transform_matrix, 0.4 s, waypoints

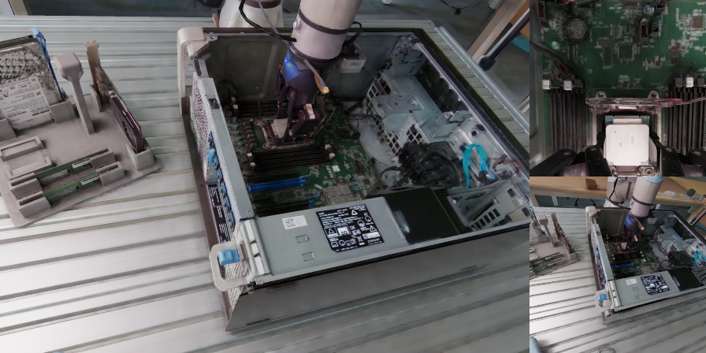R 333 -21 39, -1 0 -100, 100 0 -1, 44. Camera 737 -264 497, -52 30 -80, 27 95 18
matrix: 0.001 1.000 -0.005 0.333 1.000 -0.001 0.001 -0.021 0.001 -0.005 -1.000 0.039; gripper: 0.044

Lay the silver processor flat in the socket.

matrix: -0.009 1.000 -0.003 0.333 1.000 0.009 0.001 -0.021 0.001 -0.003 -1.000 0.037; gripper: 0.030
